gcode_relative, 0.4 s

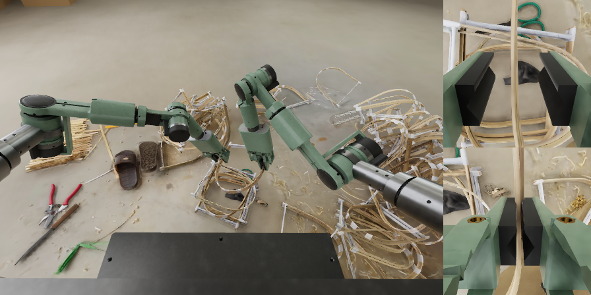R 576 -161 260, -5 -31 -95, -44 -84 31, 4. L 645 2 212, 19 -38 -91, -33 -89 31, 33. Base. Camera 106 -1 899, 66 0 -75, 0 -100 0

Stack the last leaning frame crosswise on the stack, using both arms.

T1 G91 G1 X0.0 Y0.0 Z0.0 A0.0 B0.0 C0.0 S0.0
T2 G91 G1 X-0.4 Y-0.4 Z-2.1 A0.0 B0.0 C0.0 S31.6
